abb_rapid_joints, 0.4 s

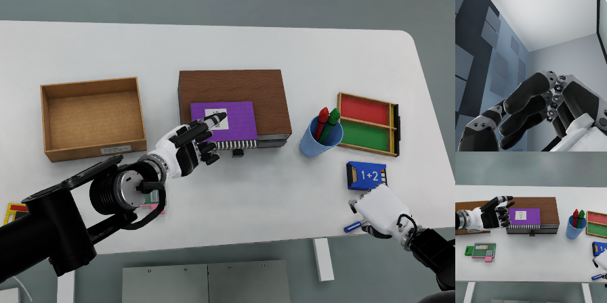R joints 45 -67 -1 123 -120 8 -34, 295 -248 57, -7 20 -98, 92 39 1, 31, tips -45 120 185, -47 172 203, -49 123 148, -68 130 138, -87 137 128. L joints -73 50 1 -106 -56 18 -2, 448 94 255, 67 -69 29, 41 1 -91, 40, tips 36 106 189, 38 181 200, 43 125 148, 65 130 140, 85 134 133. Camera 136 203 911, 34 -17 -92, -4 -99 17
T_ROB_R: MoveAbsJ [44.8,-66.6,-0.6,123.4,-120.0,8.2,-33.6], vmax, fine, tool0;
T_ROB_R: g_MoveTo 31.2;
T_ROB_R: Set_thumb [-44.6,120.2,184.6];
T_ROB_R: Set_index [-47.0,172.4,202.9];
T_ROB_R: Set_middle [-49.2,123.3,148.4];
T_ROB_R: Set_ring [-68.2,129.9,137.6];
T_ROB_R: Set_little [-87.4,136.5,127.8];
T_ROB_L: MoveAbsJ [-72.7,50.3,1.0,-106.1,-56.0,18.2,-2.4], vmax, fine, tool0;
T_ROB_L: g_MoveTo 39.6;
T_ROB_L: Set_thumb [35.8,106.1,189.1];
T_ROB_L: Set_index [38.4,181.4,200.2];
T_ROB_L: Set_middle [43.3,125.0,147.7];
T_ROB_L: Set_ring [64.5,130.0,140.3];
T_ROB_L: Set_little [85.4,134.0,132.8];

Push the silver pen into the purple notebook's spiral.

T_ROB_R: MoveAbsJ [39.6,-64.3,0.6,119.3,-120.4,4.6,-32.8], vmax, fine, tool0;
T_ROB_R: g_MoveTo 28.3;
T_ROB_R: Set_thumb [-44.6,120.8,184.4];
T_ROB_L: MoveAbsJ [-61.4,35.2,-1.5,-105.0,-77.9,26.0,-22.3], vmax, fine, tool0;
T_ROB_L: g_MoveTo 34.0;
T_ROB_L: Set_thumb [35.9,107.1,189.2];
T_ROB_L: Set_index [38.6,179.9,200.2];
